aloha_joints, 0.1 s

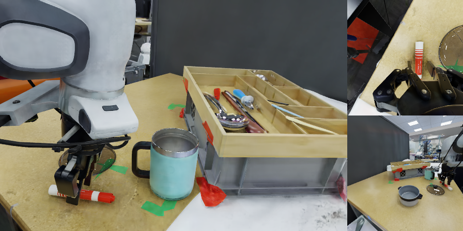R joints -24 23 18 -150 1 163 36, 380 -9 22, -13 14 -98, 72 69 0, 44. Camera 276 -358 344, 61 67 -43, 76 -64 8
[-0.425, 0.394, 0.310, -2.619, 0.020, 2.845, 0.630, 0.50]

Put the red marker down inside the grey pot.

[-0.389, 0.413, 0.275, -2.614, -0.004, 2.877, 0.660, 0.50]
